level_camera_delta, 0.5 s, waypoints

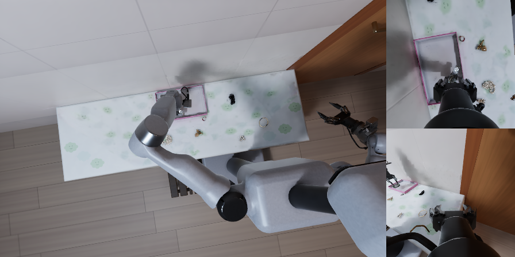R 712 1054 197, -45 62 65, 84 3 54, 88. L -98 1227 209, 0 100 0, 1 0 -100, 37. Camera 1284, 0 100 8, 100 0 0

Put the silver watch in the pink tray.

L499517503500498500496
